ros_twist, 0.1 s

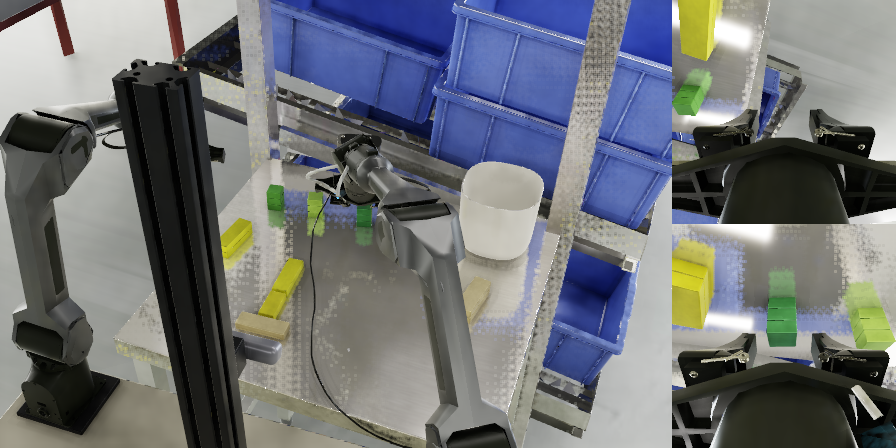R 516 7 51, 56 12 -82, -20 98 0, 53. L 417 316 105, 40 11 -91, -27 96 0, 54. Camera -555 -334 887, 74 27 -62, 34 -94 -1

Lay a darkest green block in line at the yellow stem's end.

right_twist: {linear: {x: -0.004, y: -0.002, z: 0.001}, angular: {x: 0.04, y: -0.03, z: 0.02}}
right_gripper: {position: 0.015}
left_twist: {linear: {x: 0.000, y: 0.000, z: 0.000}, angular: {x: 0.00, y: 0.00, z: 0.00}}
left_gripper: {position: 0.053}
